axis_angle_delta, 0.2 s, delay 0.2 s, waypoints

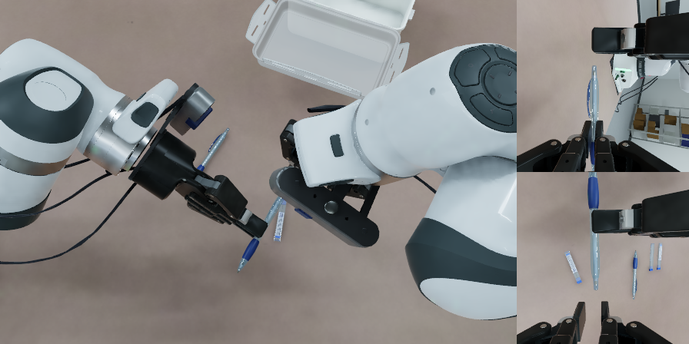R 300 -68 173, 24 32 -91, 44 80 40, 21. L 224 -5 164, -43 -81 -40, -24 -33 91, 8. Camera 0 -3 799, 43 -1 -90, 0 -100 1

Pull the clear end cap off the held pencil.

right position: -0.1 0.6 -0.5; rotation: -0.34 -0.67 0.66 0.2; gripper: 2.0
left position: 0.0 0.1 -0.2; rotation: 0.29 -0.78 -0.56 0.9; gripper: 0.0
